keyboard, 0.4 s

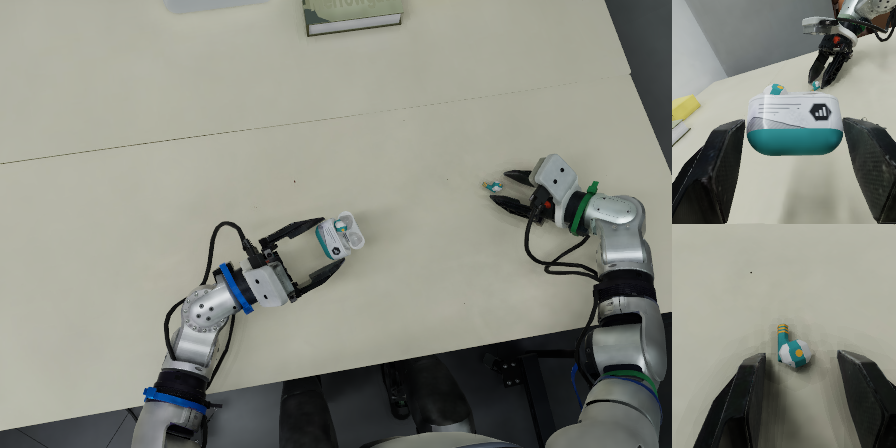R 266 737 253, -68 57 46, 56 0 83, 38. L -9 634 141, 87 1 49, 45 37 -81, 53. Camera 747, 0 97 25, 100 0 0

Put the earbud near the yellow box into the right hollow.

R> a1 r1 x17 L> x40
